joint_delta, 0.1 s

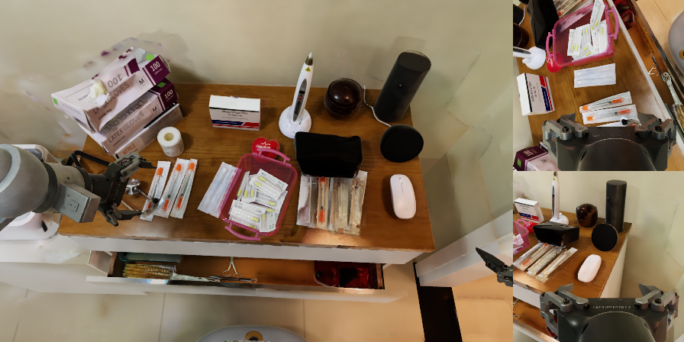R joints -144 48 110 121 55 -32 -49, 294 -463 165, 73 31 -60, 37 -93 -3, 102. L joints 153 -1 -121 -130 -13 14 64, 383 222 150, 35 -38 -85, -80 34 -49, 97. Camera 91 -9 852, 44 1 -90, 3 -100 0

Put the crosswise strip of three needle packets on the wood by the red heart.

L499608499523553447529499
